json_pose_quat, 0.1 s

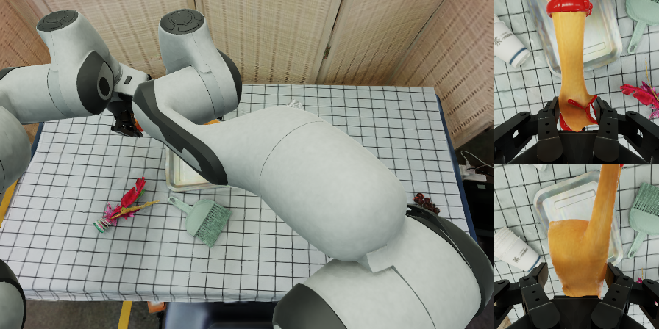R 620 130 209, 2 10 -99, -99 16 0, 68. L 624 284 190, -2 -9 -100, -99 15 0, 41. Camera 229 -24 869, 40 2 -92, 5 -100 -1
{"right": {"position": [0.620, 0.130, 0.209], "rotation": [0.039, -0.649, 0.759, 0.033], "gripper": 0.068}, "left": {"position": [0.624, 0.284, 0.190], "rotation": [0.034, 0.651, -0.758, 0.027], "gripper": 0.041}}

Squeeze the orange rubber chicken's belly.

{"right": {"position": [0.621, 0.130, 0.218], "rotation": [0.038, -0.646, 0.761, 0.032], "gripper": 0.085}, "left": {"position": [0.625, 0.285, 0.182], "rotation": [0.032, 0.652, -0.757, 0.027], "gripper": 0.002}}
